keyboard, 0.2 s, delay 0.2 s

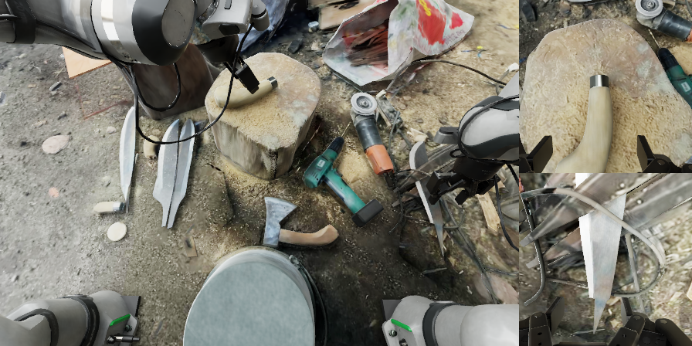R 478 622 215, 0 95 -32, 100 -1 -2, 66. L -37 442 455, 32 92 22, 56 0 -83, 89. Camera 711, 0 90 43, 100 0 0

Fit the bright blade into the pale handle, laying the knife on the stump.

R> f3 L> d2 f5 w2
